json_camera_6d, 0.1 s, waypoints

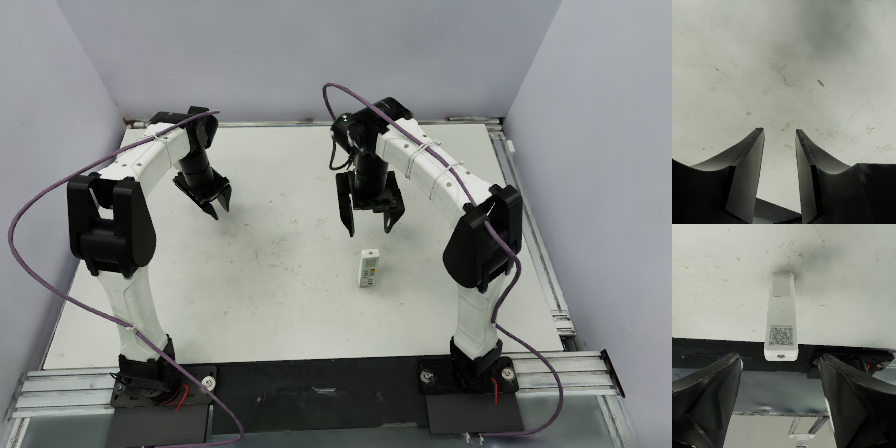R 67 6 814, 0 56 83, 99 -9 6, 62. L -277 -34 940, -8 49 87, 67 -62 41, 29. Camera 867, 1 -55 -83
{"right": {"position": [0.067, 0.006, 0.814], "rotation": [-0.111, -0.824, 0.556, 0.994, -0.090, 0.065], "gripper": 0.062}, "left": {"position": [-0.277, -0.034, 0.940], "rotation": [-0.739, -0.613, 0.279, 0.668, -0.617, 0.415], "gripper": 0.029}}

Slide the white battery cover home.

{"right": {"position": [0.068, -0.007, 0.808], "rotation": [-0.101, -0.864, 0.493, 0.995, -0.083, 0.058], "gripper": 0.062}, "left": {"position": [-0.276, -0.033, 0.940], "rotation": [-0.737, -0.614, 0.284, 0.671, -0.613, 0.416], "gripper": 0.030}}
